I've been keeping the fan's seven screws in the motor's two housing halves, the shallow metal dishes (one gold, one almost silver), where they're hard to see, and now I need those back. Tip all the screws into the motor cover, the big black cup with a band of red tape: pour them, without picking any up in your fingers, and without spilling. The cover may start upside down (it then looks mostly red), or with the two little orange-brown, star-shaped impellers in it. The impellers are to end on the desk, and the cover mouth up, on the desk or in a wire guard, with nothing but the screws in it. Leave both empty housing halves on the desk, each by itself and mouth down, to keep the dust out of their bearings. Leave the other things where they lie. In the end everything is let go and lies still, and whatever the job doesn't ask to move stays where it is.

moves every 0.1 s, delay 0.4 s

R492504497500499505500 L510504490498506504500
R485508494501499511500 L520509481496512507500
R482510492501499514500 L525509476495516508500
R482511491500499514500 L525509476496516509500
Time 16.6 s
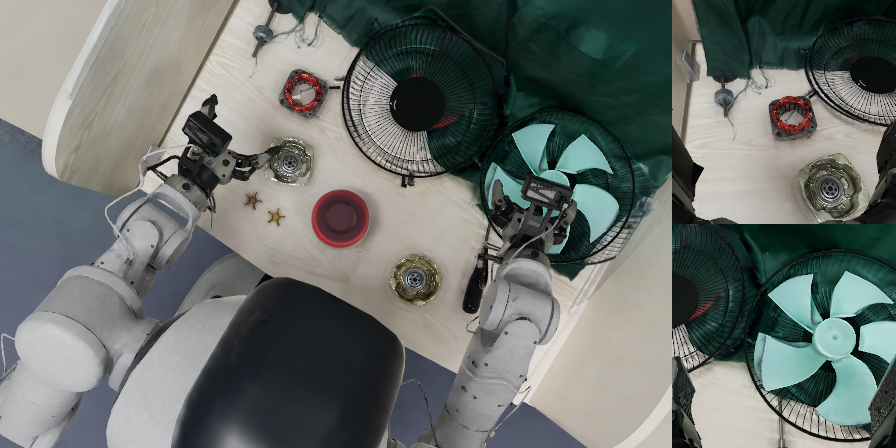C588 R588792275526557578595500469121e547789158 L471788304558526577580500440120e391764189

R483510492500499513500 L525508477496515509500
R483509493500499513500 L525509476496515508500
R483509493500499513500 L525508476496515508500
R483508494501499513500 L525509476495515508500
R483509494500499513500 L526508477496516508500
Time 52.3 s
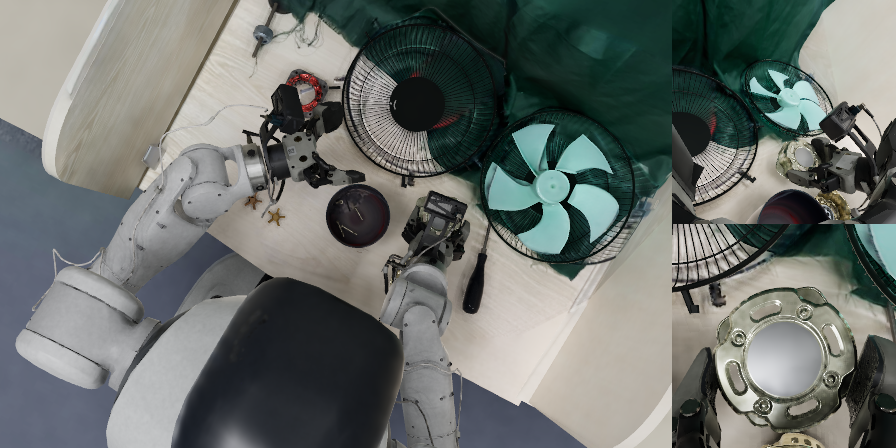C588 R554829266527572565593499463090e547786146 L516773291597503526524451416120e400780218

R499511498
R500510498e492501499
R499510498
R500510498
R500510498
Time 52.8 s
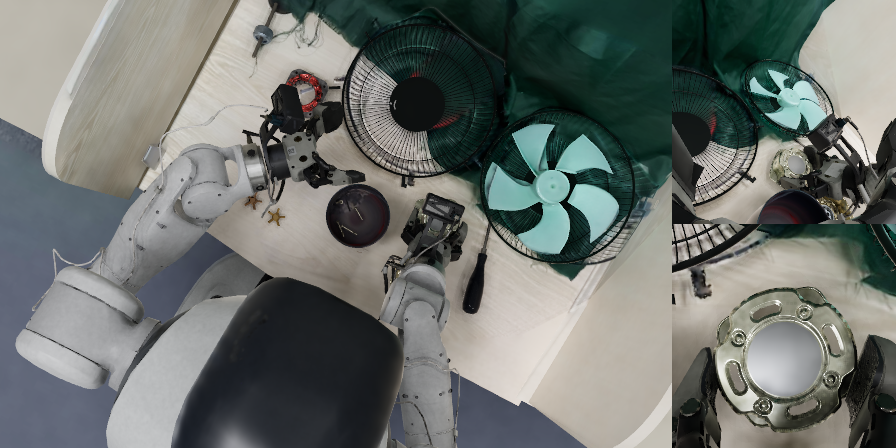C588 R555836265527572564593499463090e546786146 L516773291597503526524451416120e400780218

R499507498
R499504498
R499503499
R499502499
R499502499
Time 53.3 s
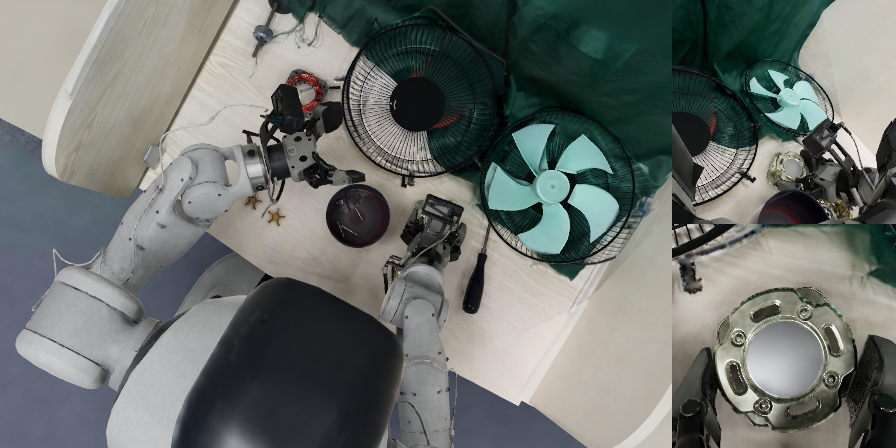C588 R555840265527572564593498463090e544786146 L516773291597503526524451416120e400780218

hold
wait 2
R500501499500500501531
R500500499500500500531
R500500500500500500527
R499500500500500500509
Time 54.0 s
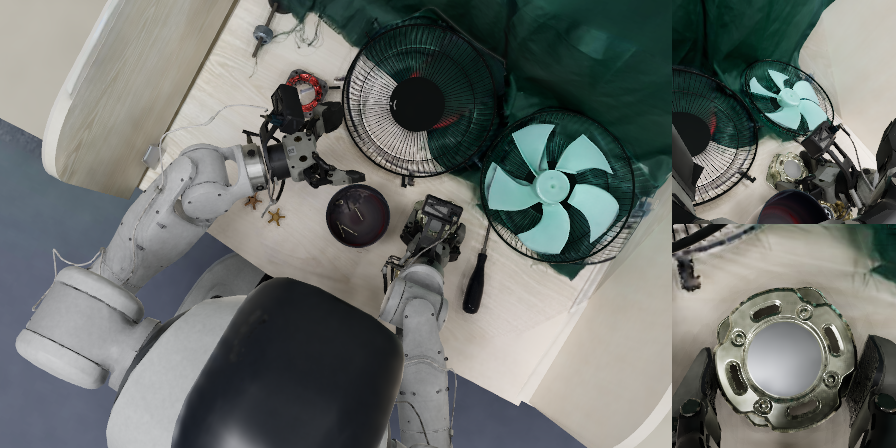C588 R555841265527572564593499463090e543786146 L516773291597503526524451416120e400780218

hold
hold
hold
hold
R500490499
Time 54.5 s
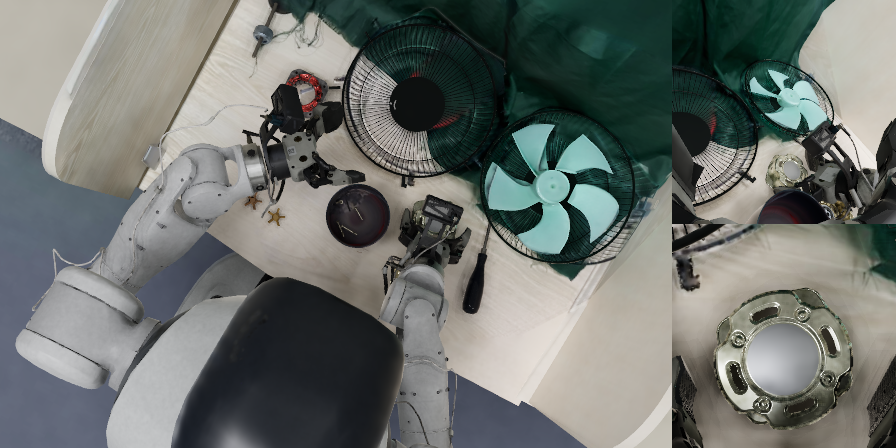C588 R555841265526572564593499463119e543786145 L516773291597503526524451416120e400780218

R500480499
R499470497
R498465495
R498477497
R500492499
R500500499
R500500499
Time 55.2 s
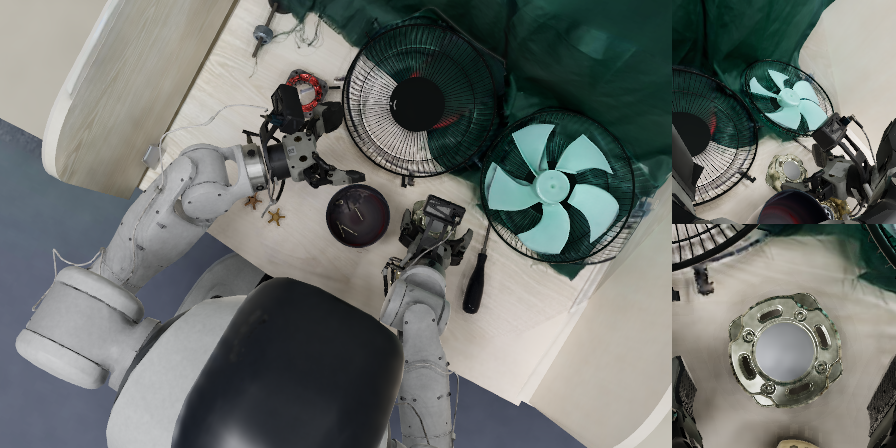C588 R554831263527573563593499462119e544786145 L516773291597503526524451416120e400780218

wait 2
R498499492498493500500 L501502498493502500500
R495497485495487500500 L502505496486503499500
R496497480494484499500 L501506497484503498500
R495497481495484500500 L501506497483504498500
R495499479495484500500 L502506498483504499500
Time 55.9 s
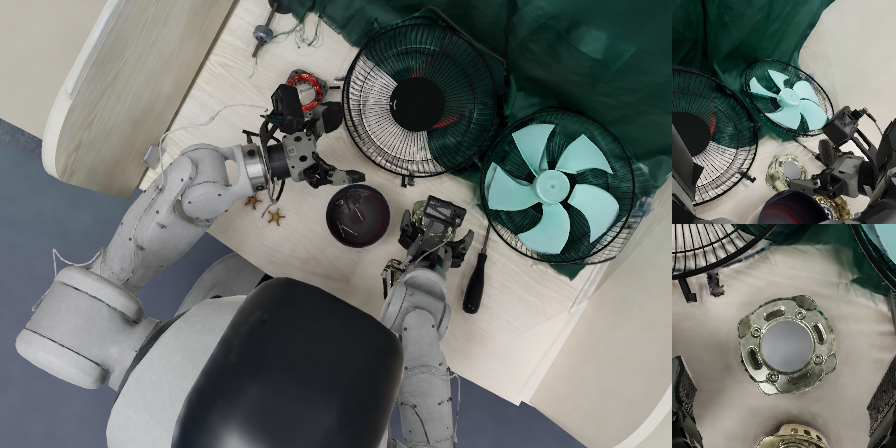C588 R553828263525573564594499465119e546785143 L516773291597503525523450417120e400780218

R495500478495484499500 L502505499483504499500
R494502476495484499500 L502505499483503498500
R493503476495484500500 L502505500484503498500
R493504476495485500500 L503505500484503499500
R495503480496488499500 L502504501487503499500
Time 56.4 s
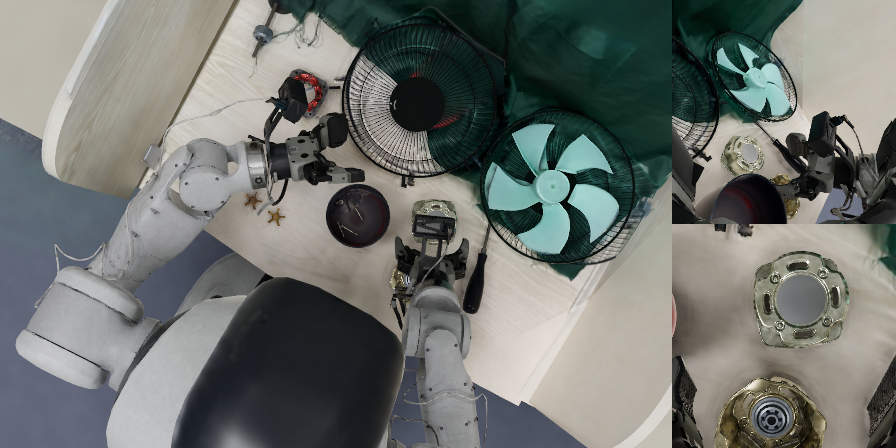C588 R549828253505579561600497496119e558778136 L517776288599507515515424437120e402781220

R496503484497490499500 L502503501490502499500
R496503487498492500500 L501503502492502499500
R497503489498494500500 L501501501493502499500
R497503491498495500500 L501502501495501500500
R498502493499496500500 L501501501496500500500
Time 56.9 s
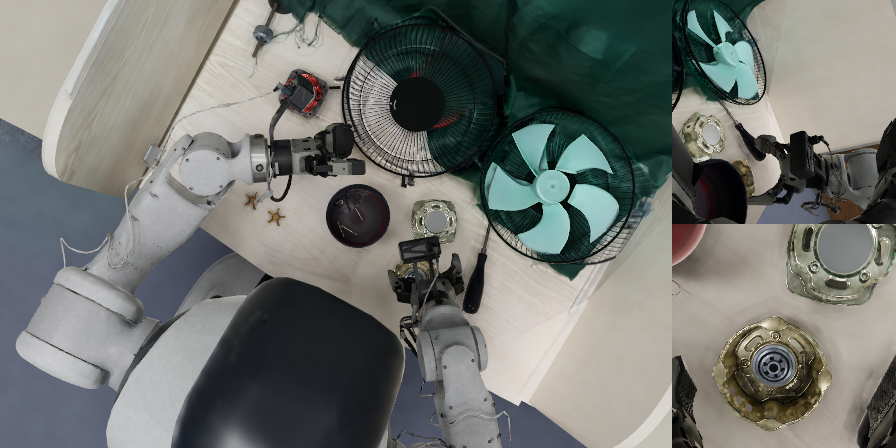C588 R545829243491583555598498519119e566771131 L518778288599508508510411456120e404782223

R498502493499496500500 L501501501496500500500
R498501493499496500500 L501501500496501500500
R498501494499496500500 L501501500496501499500
R499501496 L500501501497501499500
hold
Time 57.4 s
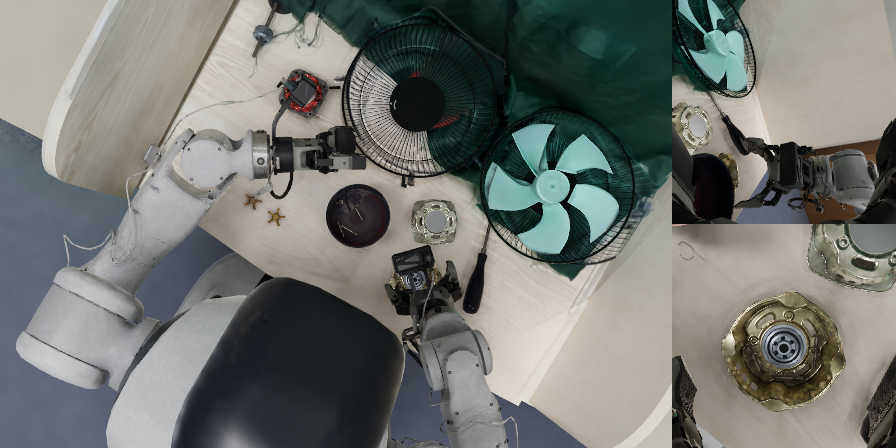C588 R543831238486585551596499528119e570768129 L519779288600507505509406466120e406782224

hold
hold
hold
R501508500
R502514500
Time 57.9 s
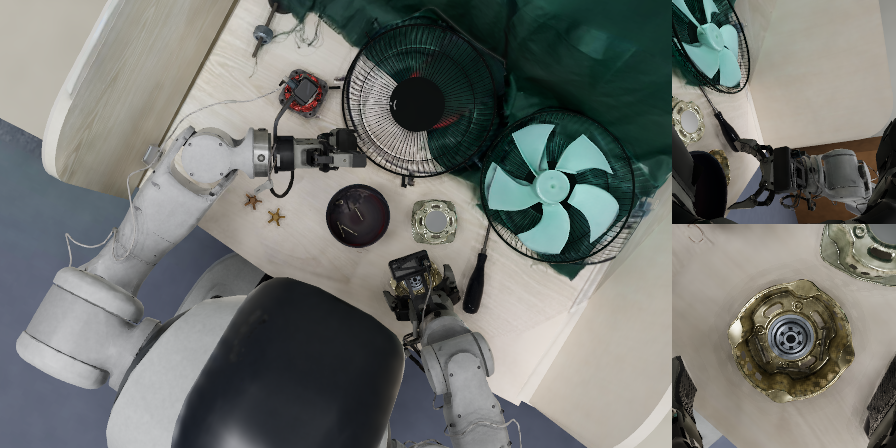C588 R542831236484585549595499532119e571766128 L519779288600507503507405470120e406782225

R502516499
R502512501
R501507502
R501506502
R500506501
R500507501
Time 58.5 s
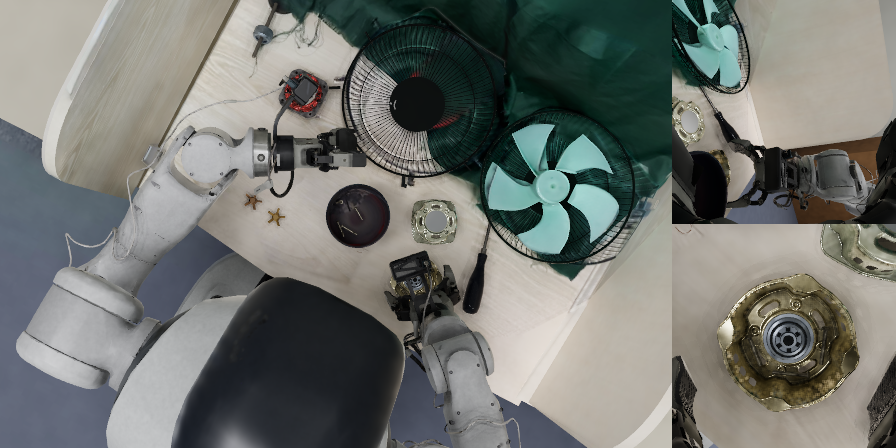C588 R543836236484585549594499533119e571767128 L519779288600507503507405470120e407782225

R499507501
R500507502
R500506502
R500503502500500500460
R499500501500500500460
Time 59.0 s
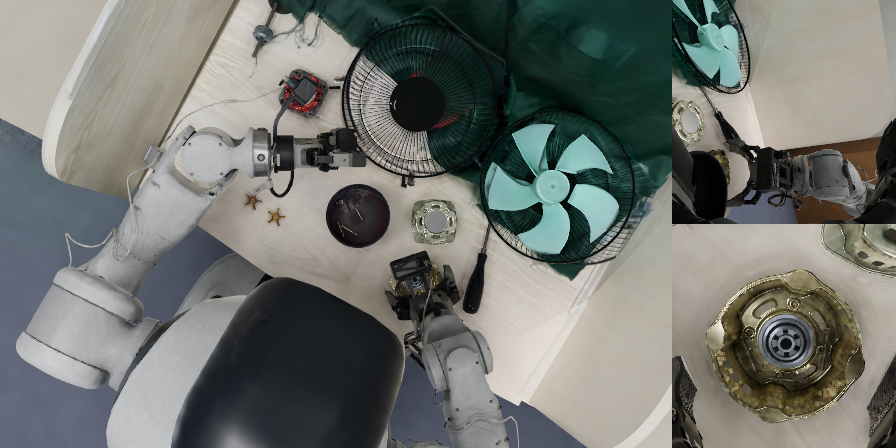C588 R543840236484585549595499533119e570768129 L519779288600507503507405470120e406782225

R500499501500500500460
R500500501500500500460
R500500501500500500460
R500500501500500500460
hold
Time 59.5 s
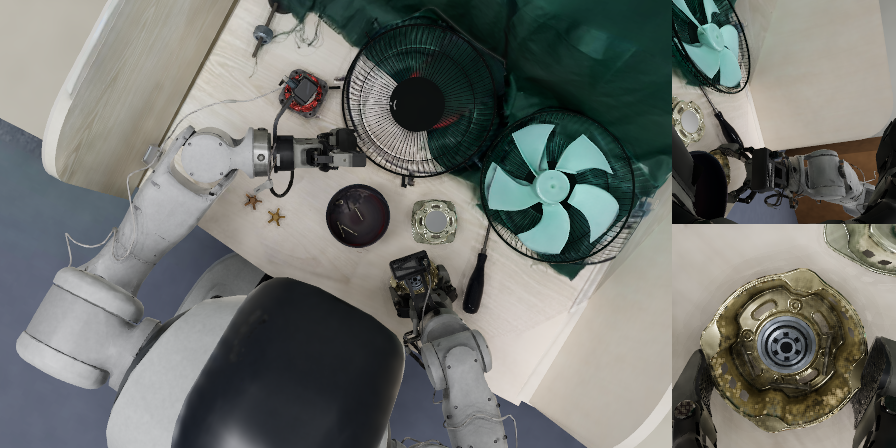C588 R543841236484586549594499533097e570768129 L519779288600507503507405470120e406782225

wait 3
R499485502502501502490 L501501499494501500500
R498470503503502504490 L501502497489502499500
R500475502503501503490 L501502498492501499500
R499476505505502505490 L501502498491502499500
R496470508507503508490 L501502497488503498500
R496468510508504508490 L501502499488502498500
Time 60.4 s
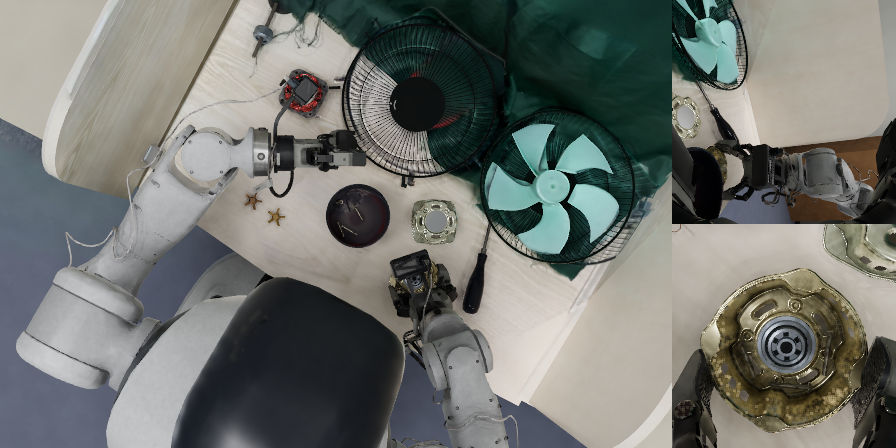C588 R543837237482584551595501532097e570768129 L519780287600507501507403476120e407783225

R495470512508504508490 L501502499488502499500
R494469514508504510490 L502502498488503499500
R493470516508504509490 L502502498488503498500
R493471518508504509490 L502502499488502498500
R491471520508504510490 L502502499488502499500
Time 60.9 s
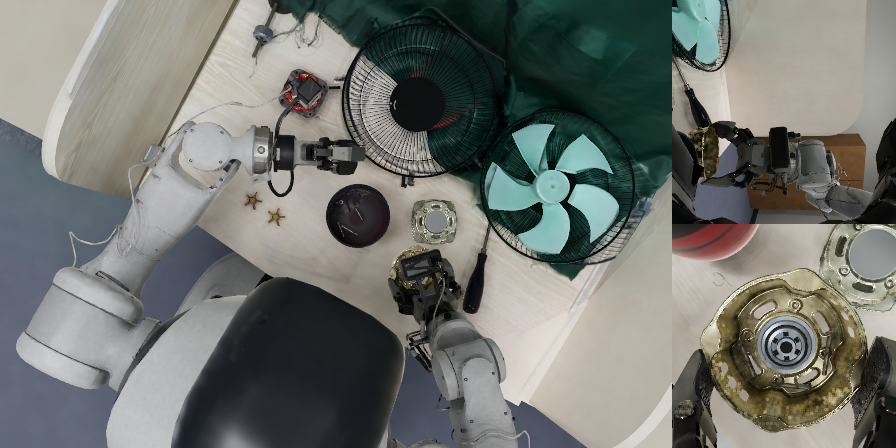C588 R541823241476576560596509528097e570764125 L519781286600505496505400495120e409783226

R492471522509504509490 L502502499488503499500
R491471524509504509490 L502502499488503498500
R490471525509504509490 L502502499487502498500
R490472525509504509490 L502502499488502498500
R490474525509504510490 L502502500488503498500
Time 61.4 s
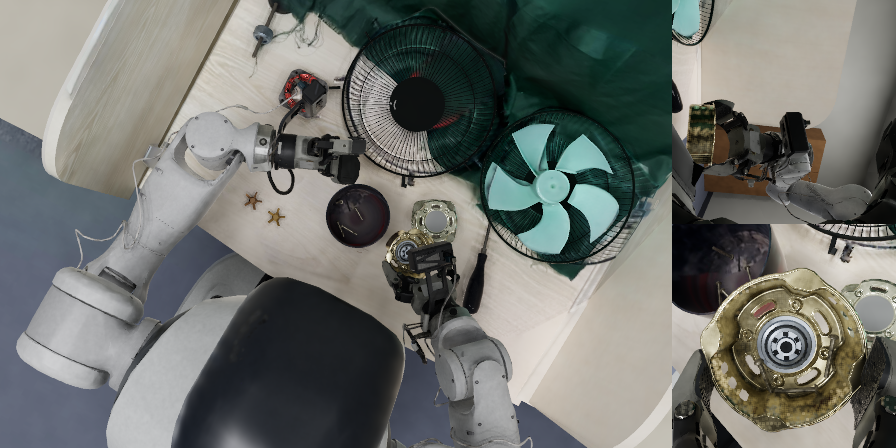C588 R537809249468562572595522523097e567767125 L520782285599502490503401517120e411784227

R490474526509505510490 L503502500487503499500
R490476525508504509490 L503502500488502499500
R489476525508504510490 L503501499488502498500
R491478525508504510490 L503501500488503498500
R491480522508503508490 L503501500489503499500
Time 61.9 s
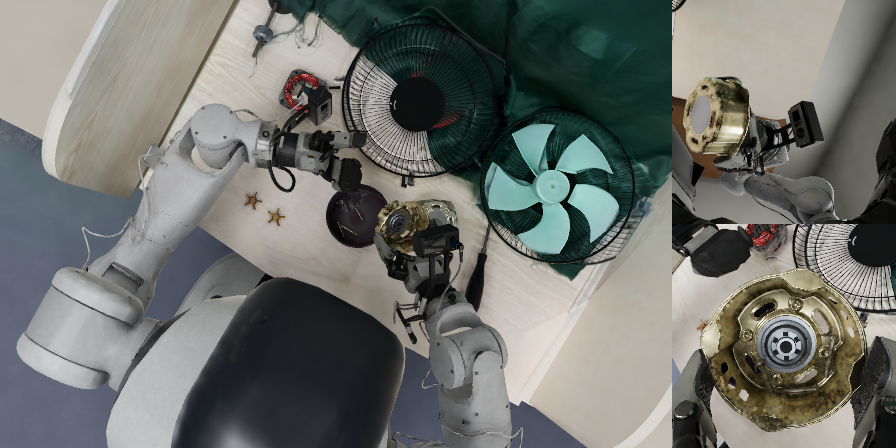C588 R532794263465543583591535520097e561774131 L521784285599496485503409541120e414784228

R495487514505502505490 L502501501493501499500
R496490511504502505490e487507507 L502500500494501499500
R496490511504502505490e487507507 L502500500494501499500
R496490510504502504490 L502500500495501499500
R497492509504502503490 L501500500495501499500
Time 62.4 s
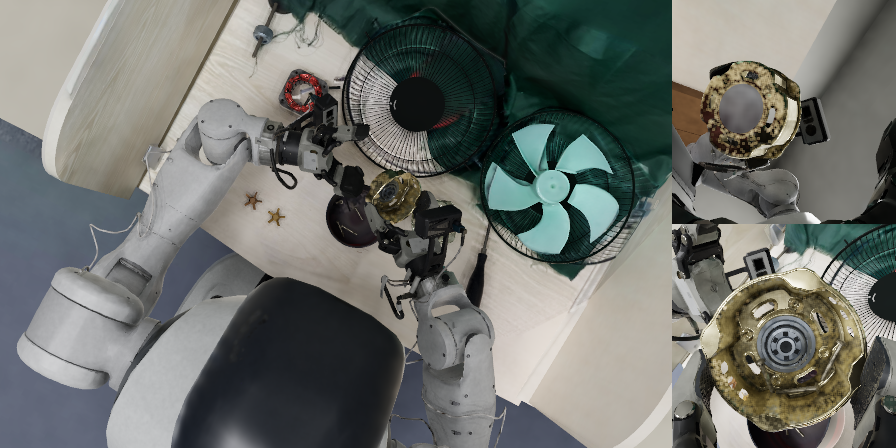C588 R528785273465528589587544520097e554781138 L521785284598492482503417556120e417785229

R498493507503502503490 L501500500496501499500
R498494506502501503490 L502500500497501499500
R498494506502501503490 L502500500497501499500
R498494506502501503490 L502500500497500499500
R498494505502501502490 L502500499497500500500e497499502
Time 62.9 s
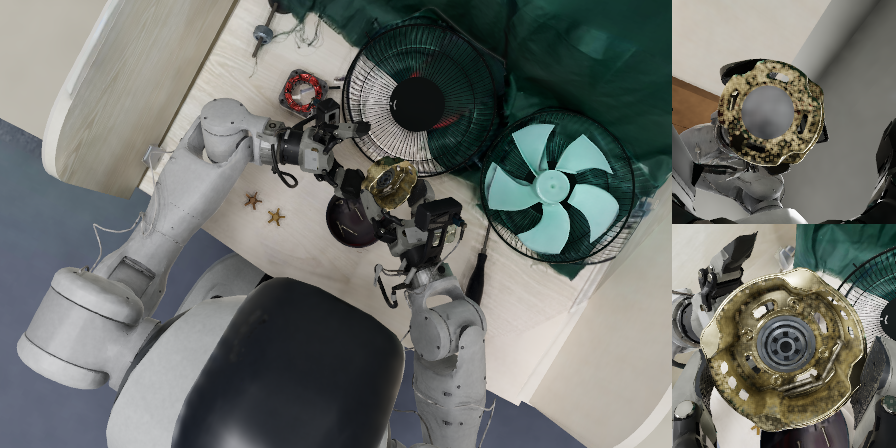C588 R526781277466520592585549520096e550783141 L522785284598489481504423564120e418785230

R500496503 Le496499503
R500498501 L501502498
hold
hold
hold
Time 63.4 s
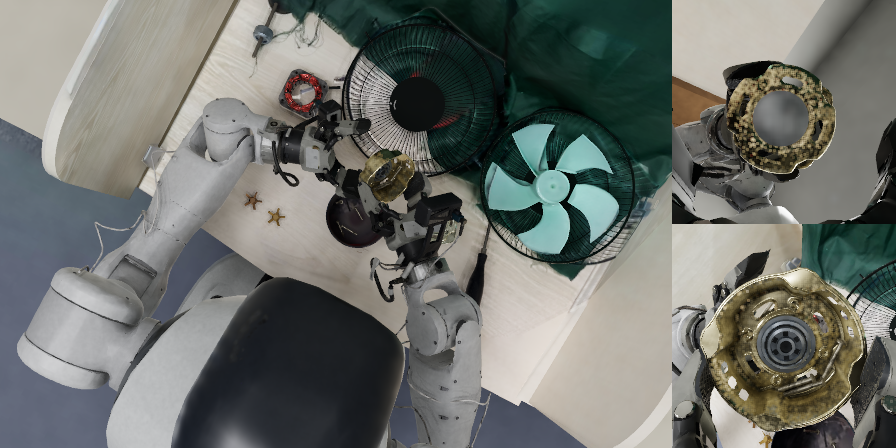C588 R525779280466516593583552521096e548785143 L522785285597487481503426567120e419785230

L508492490
L516483481
L516482479
L513486483
L506494491499500500460
L502497496499501499460
L500500500500500500460
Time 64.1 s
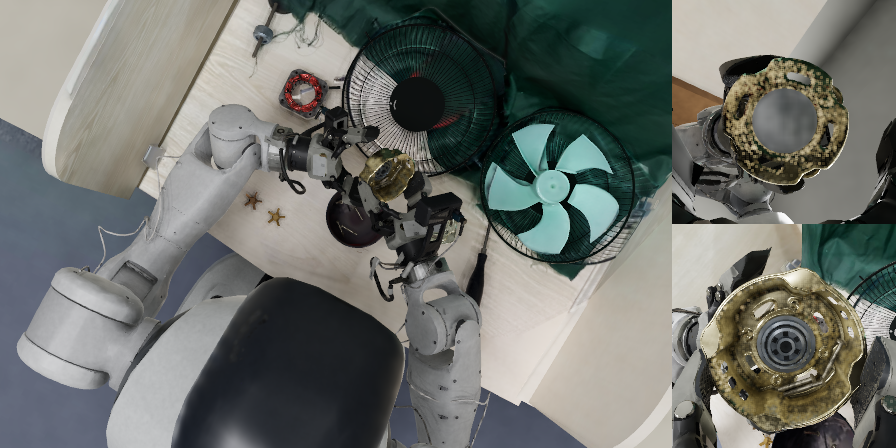C588 R525779280467516593583552521096e548785143 L526781280597488481504426567120e419785228

L500501499500500500460
L500501499500500500460
L500501499500500500460
hold
hold
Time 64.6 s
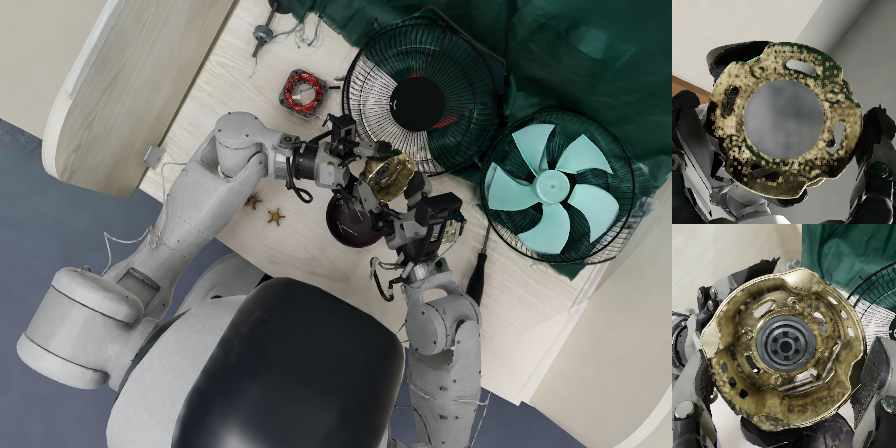C588 R525779280467516593583552521096e548785143 L528779277597487481504426568094e421785225

hold
hold
R500500500500500501524
R500500500500500501524
R500501500500500500521
R501502500500500499506
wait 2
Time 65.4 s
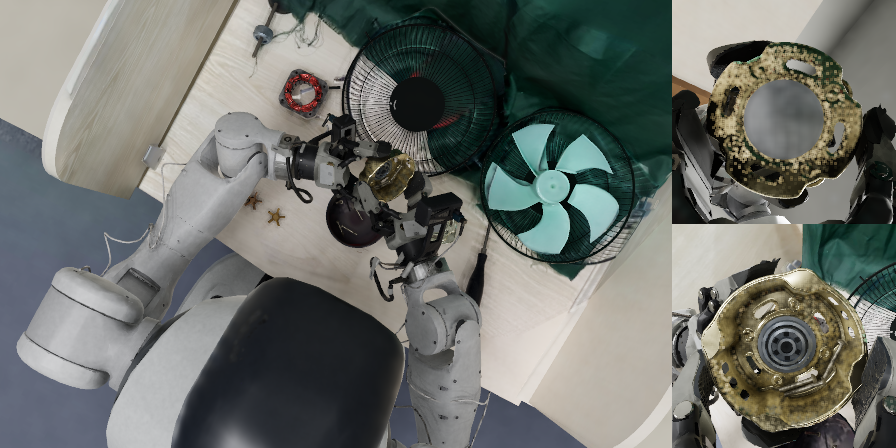C588 R525778280467516593583552521106e547785143 L528779277597487481504426568094e420785225

hold
R505497495
R509492490
R513486484
R515483480
R513490491 L491503498506499499490
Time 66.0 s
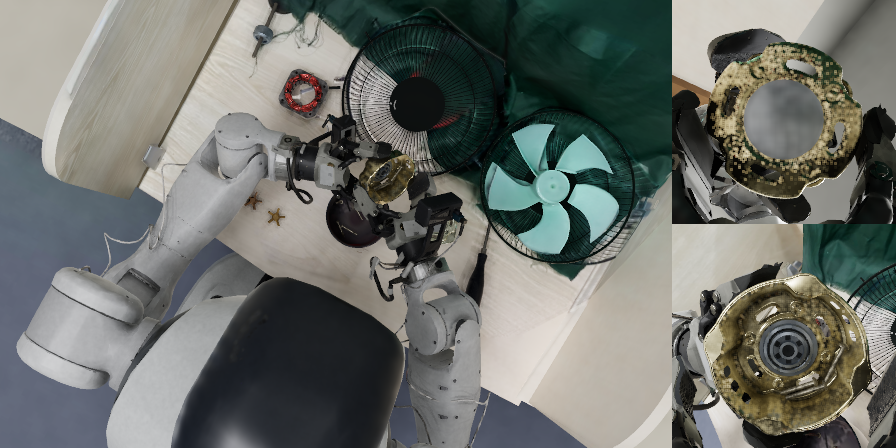C588 R525778280467515593583552521119e548784143 L528779277597487481504426568094e420785225

R510499503 L483508495513497499490
R509501509 L478512493515497500490
R509500510 L477511493515497500490
R508500511 L477510494515496500490
R508500511 L477511493515496500490
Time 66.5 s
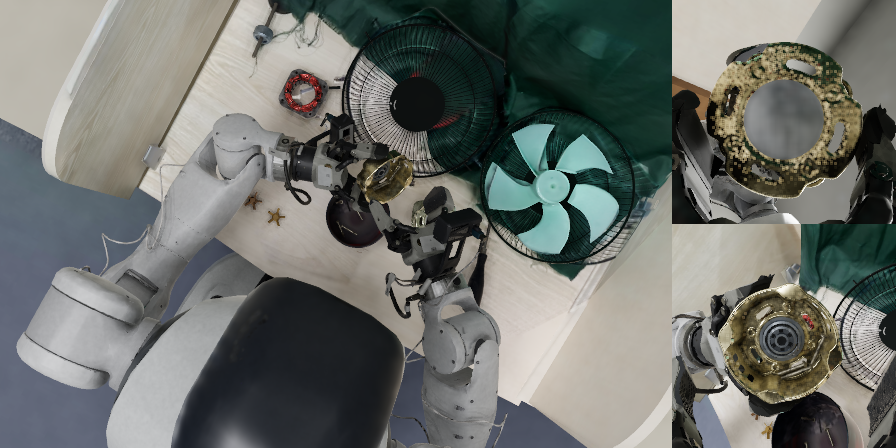C588 R531773275467516593583552521119e551782139 L525780276597487482501420560094e418785224

R508500510 L477511493515497500490
R509500510 L477510493515497499490
R506499507 L487511494517498503490
R502498503 L498513494518498507490
L503509495519499507490
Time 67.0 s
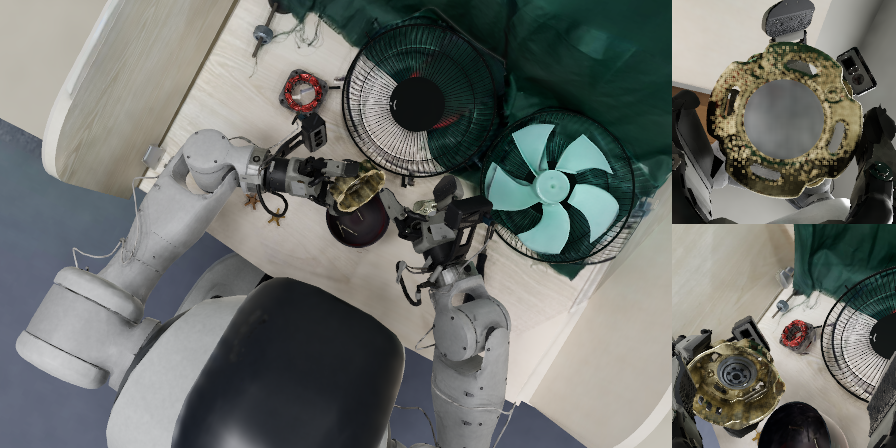C588 R536774280467516593583552521119e553784143 L514785273598490484496407536094e408783219

L504509493518500507490
L504508494519500507490
L504507493519500507490
L504505493518501507490
L505505492518502508490
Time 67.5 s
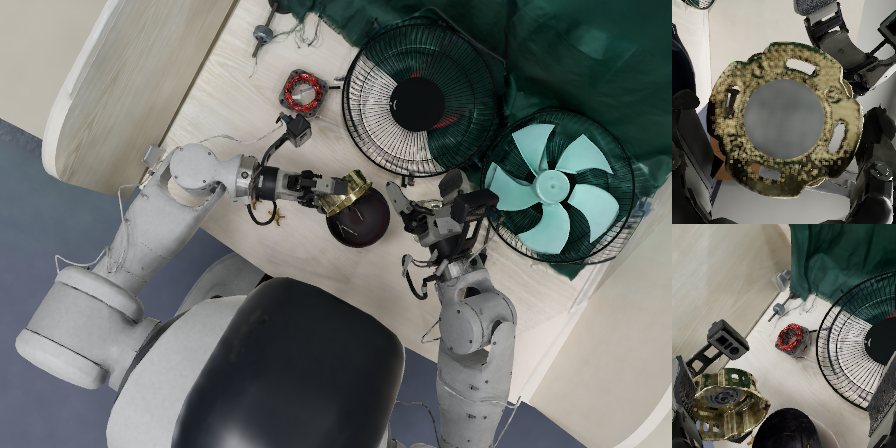C588 R537774281467516593583552521119e554784145 L512790271599502486503400508094e403781216

L505504493519502508490
L504502493519502507490
L504501493518503507490
L504501493518503507490
L504501495519503508490
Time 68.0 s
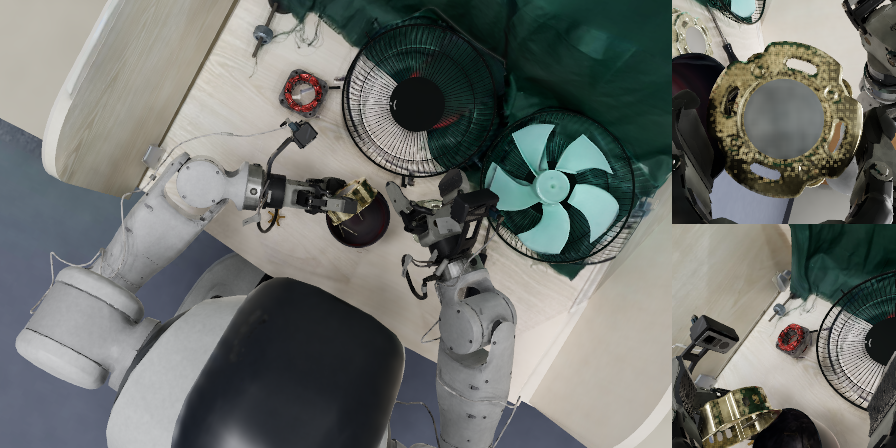C588 R537774281467516593583552521119e554784145 L514794268597520489516405474094e399779217

L504500494518504508490
L505500494518504508490
L505501495518504508490
L504501495518505508490
L503501496518505508490
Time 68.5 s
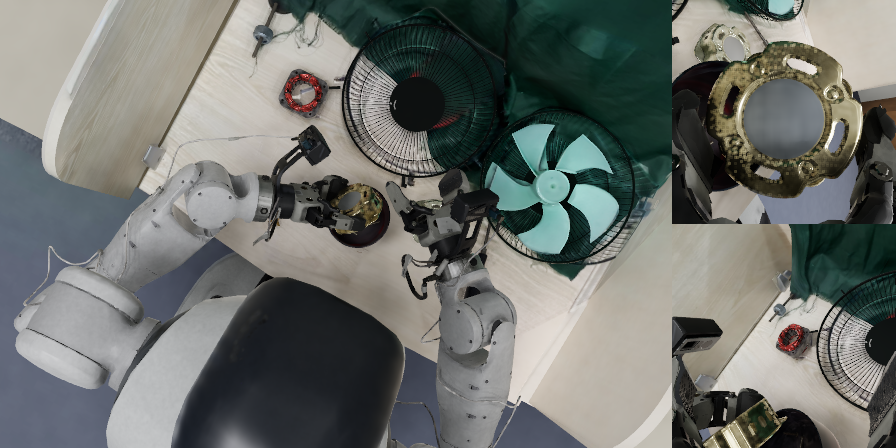C588 R537774281467516593583552521119e554784146 L516796265593537494527422443094e396778219

L503502496517505509490
L503503496517505510490
L503500497510504505490
L502498498502502501490
hold
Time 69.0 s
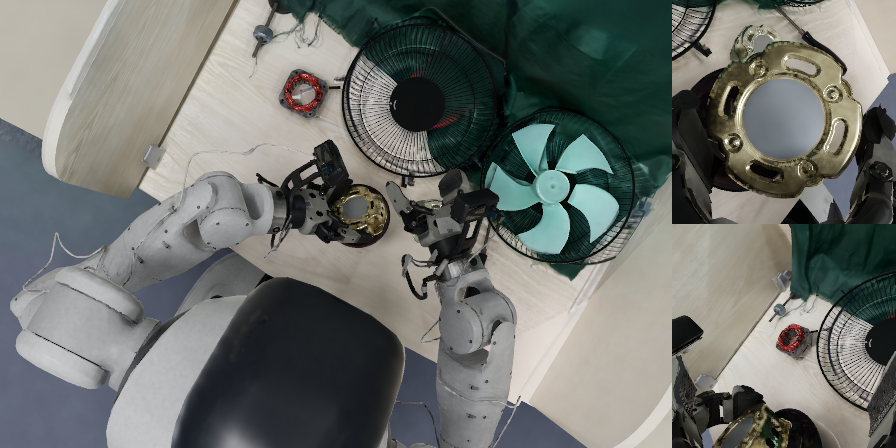C588 R537774281467516593583552521119e554784146 L517798264586551501532449420094e395778224

hold
hold
L492500514502493502490
L484500528503488505490
L485498526502489505490
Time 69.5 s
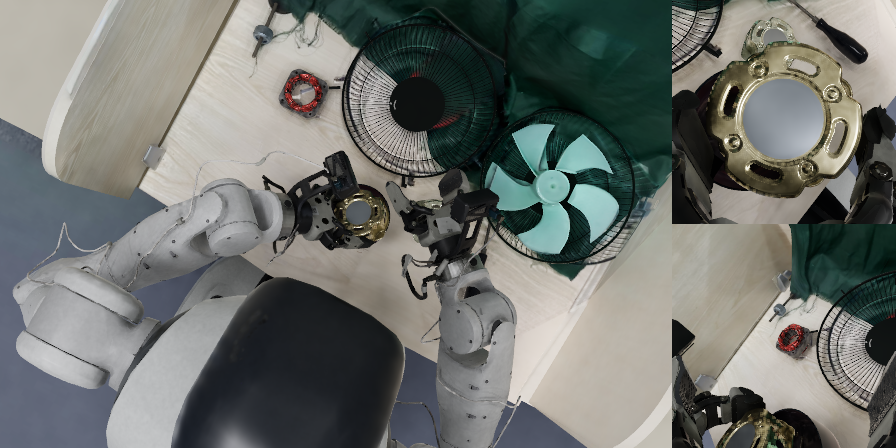C588 R537774281467516593583552521119e554784146 L518798262582557503531461413094e395778228

L482502525503489505490
L478506526503487505490
L477508524503488505490
L477511522503489504490
L475514522503488505490
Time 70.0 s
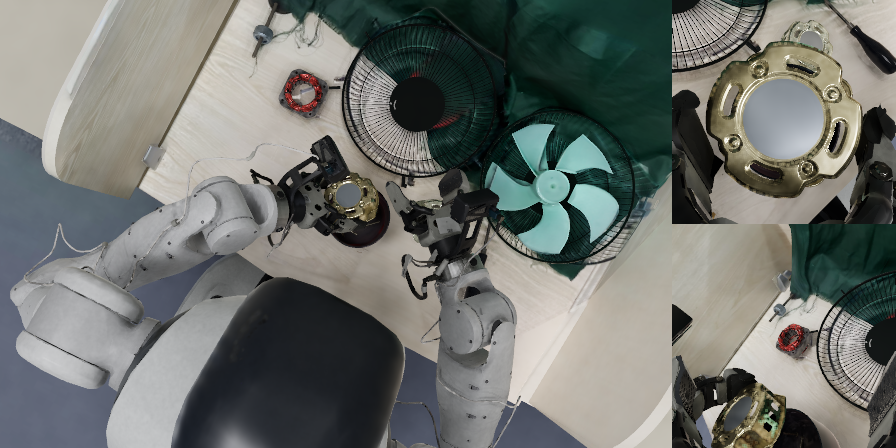C588 R537774281467516593583552521119e554784146 L512799273576562518547466418094e394777227

L472518521502487506490
L473519519502487505490e497498484
L473522518502488505490e498498483
L473523516501488505490
L482515510501492503490
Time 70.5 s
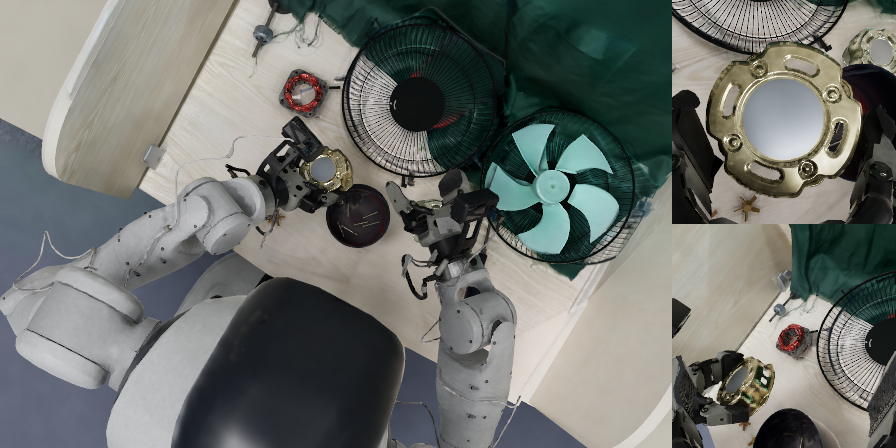C588 R537774281467516593583552521119e554784146 L500805285564567537567475430094e391775223

L483515509502492503490
L478520512502489505490
L474526512501487506490
L485516507501492503490
L485517506502492503490
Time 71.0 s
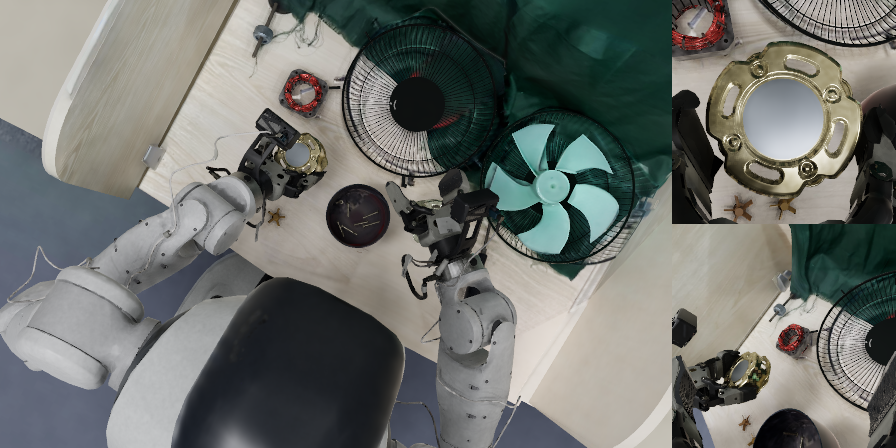C588 R537774281467516593583552521119e554784146 L489814292552569550580483442094e390774217

L480522509503489505490
L479527507501488505490
L484524505501489504490
L487520504502490504490
L490517502501491504490
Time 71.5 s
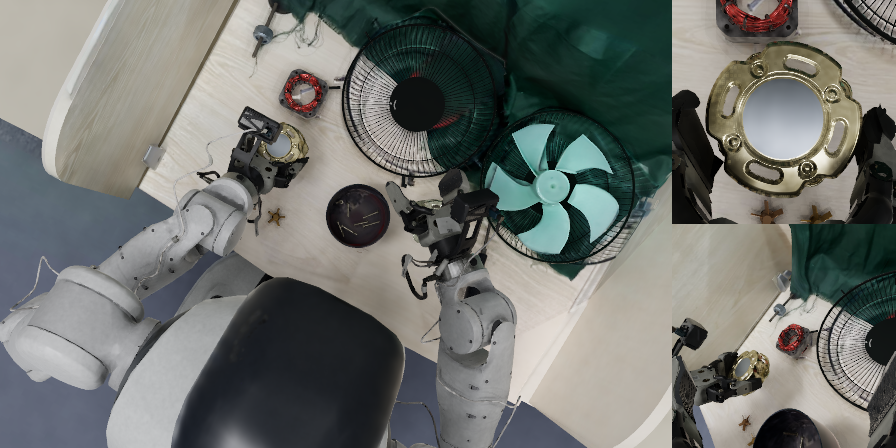C588 R537774281467516593583552521119e554784146 L479823297537571560589491456094e391775214

L493514503501493503490
L497508502501496502490
L498507501e509502492
L498507501e507501492
L496508501
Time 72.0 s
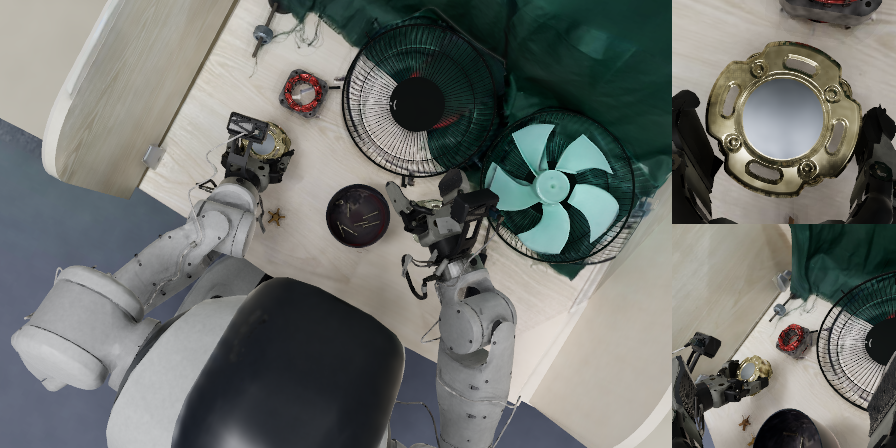C588 R537774281467516593583552521119e554784146 L471833300520571567596499473094e396777210

L496507501
L497507501
L497508501
L498506501
L499502500
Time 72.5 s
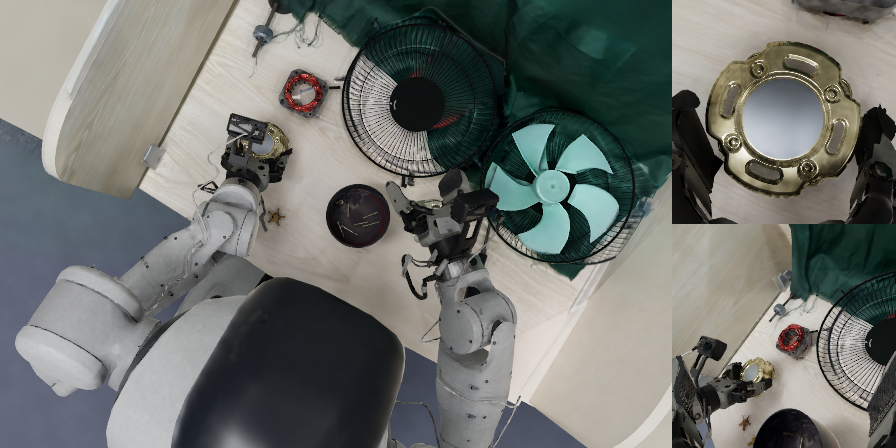C588 R537774281467516593583552521119e554784146 L470837301518571568597500475094e399778208

hold
hold
hold
L500499501500499500528
L500499501500499500528
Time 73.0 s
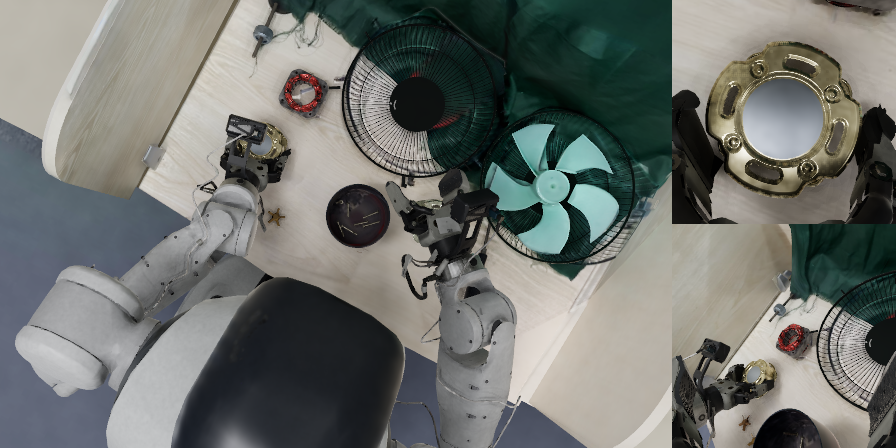C588 R537774281467516593583552521119e554784146 L469840301518571568597500475094e399778208

L500500501500500500524
L499501500500500500507
hold
hold
hold
L500491499
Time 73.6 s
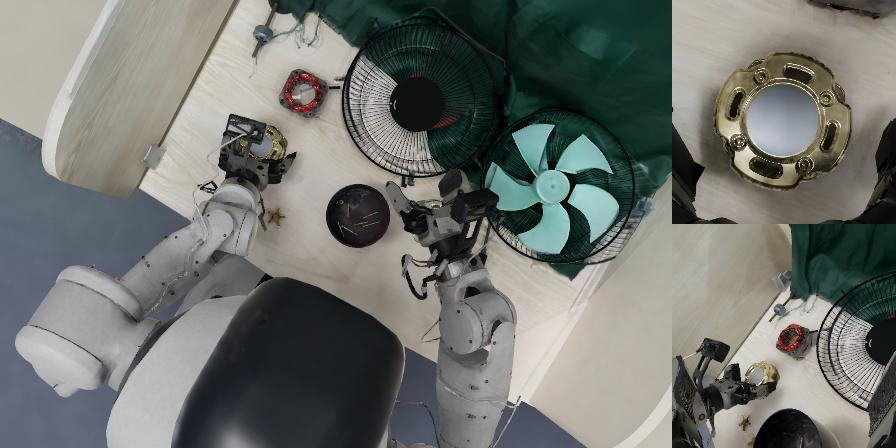C588 R537774281467516593583552521119e554784146 L470839301517571568597500475120e399778207

L500481500
L501468501
L501463501
L502476501
L502491500e501500497
hold
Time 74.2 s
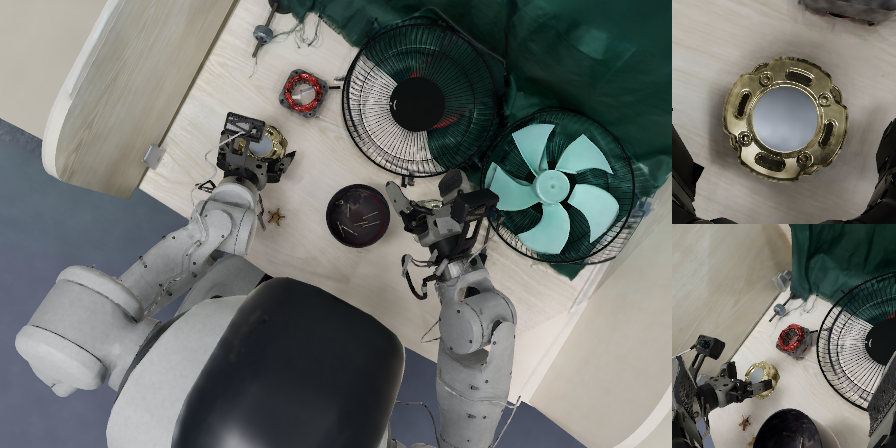C588 R537774281467516593583552521119e554784146 L469833301517572568597500476120e398777208

hold
hold
hold
hold
hold
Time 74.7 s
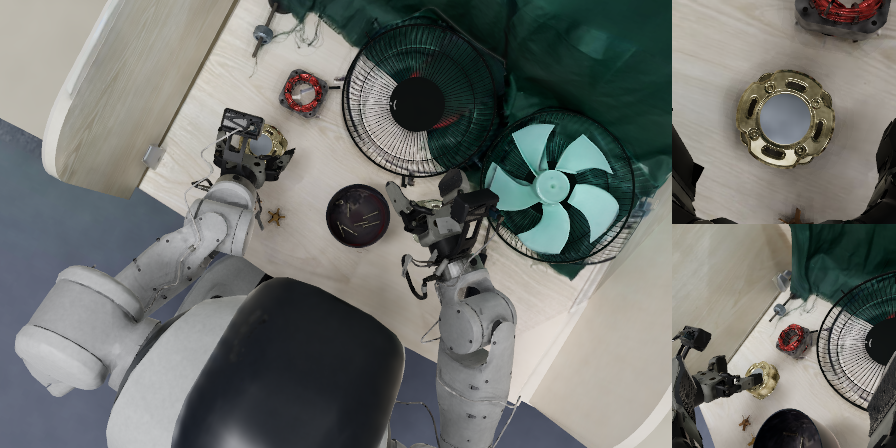C588 R537774281467516593583552521119e554784146 L469827301517571568597500476120e397777208

hold
hold
hold
hold
hold
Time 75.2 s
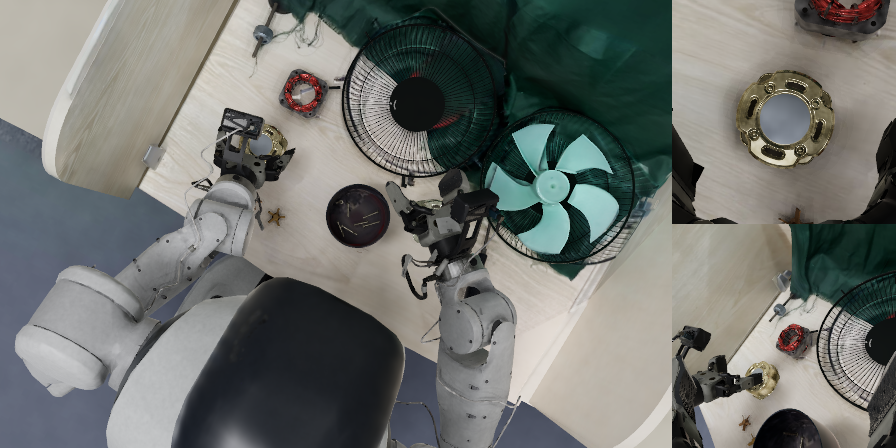C588 R537774281467516593583552521119e554784146 L469827301517571568597500475120e397777208

hold
hold
hold
hold
hold
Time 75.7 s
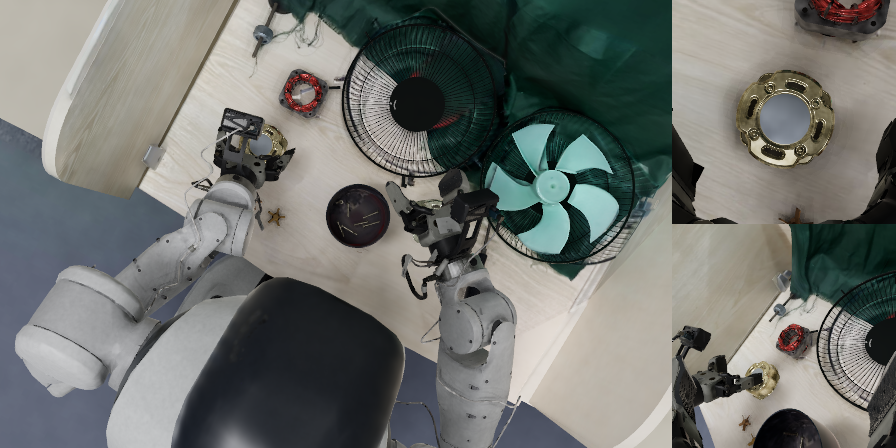C588 R537774281467516593583552521119e554784146 L469827301517571568597500475120e397777208

done
